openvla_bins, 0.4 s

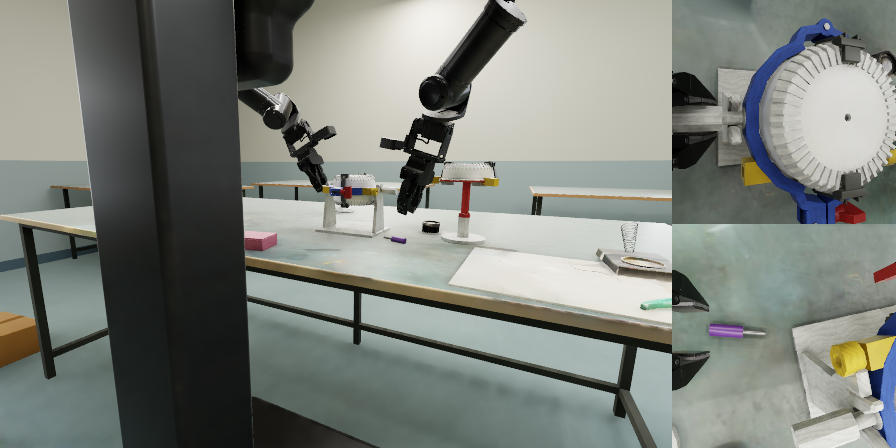R 192 -41 903, -21 91 36, 67 -13 73, 33. L -49 -124 1137, 40 91 -6, -49 16 -86, 21. Camera 212, 0 -98 -18

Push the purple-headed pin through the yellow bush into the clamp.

128 142 131 126 133 126 76 128 128 128 128 128 128 0
